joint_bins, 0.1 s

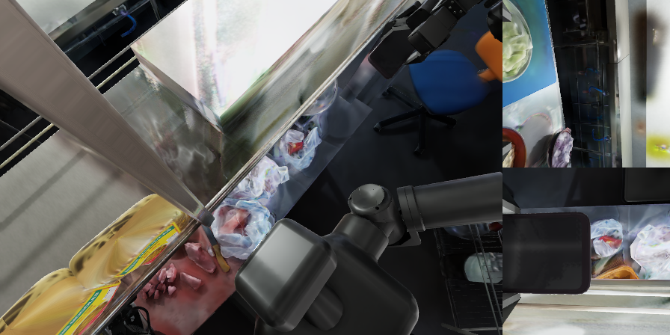R joints 132 -35 -136 -95 -44 -30 87, 192 -571 597, 28 0 -96, 96 -1 28, 75. L joints 18 14 21 -126 11 35 -28, 462 334 217, 93 -25 -28, -26 -97 -1, 107. Camera 149 18 1108, 21 -24 -95, -76 -65 0

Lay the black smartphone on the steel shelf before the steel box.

132 127 124 131 125 129 131 81 128 128 128 128 128 128 128 255
